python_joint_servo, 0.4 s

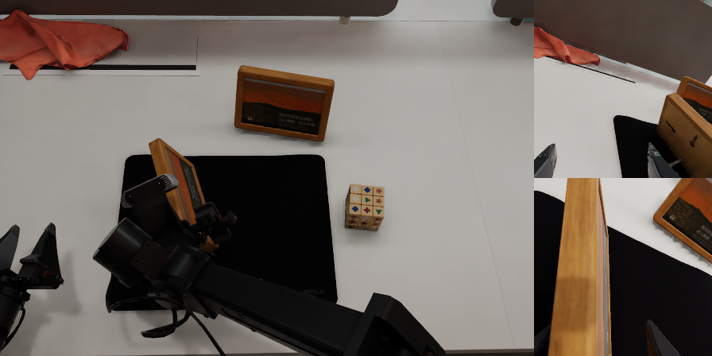R joints 58 123 96 -32 47 21, 370 65 101, 79 -7 -61, 22 -89 39, 59. L joints 4 67 6 58 15 -21, 330 282 137, 98 -19 -8, -14 -91 39, 62. Camera 3 -23 857, 50 -4 -87, -2 -100 3
right.servo_j([1.020, 2.140, 1.678, -0.559, 0.815, 0.360])
right.gripper.move(0.059)
left.servo_j([0.066, 1.165, 0.109, 1.006, 0.260, -0.367])
left.gripper.move(0.062)

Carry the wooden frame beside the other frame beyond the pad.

right.servo_j([1.089, 2.043, 1.645, -0.665, 0.841, 0.447])
right.gripper.move(0.060)
left.servo_j([-0.219, 1.203, 0.086, 1.069, -0.079, -0.393])
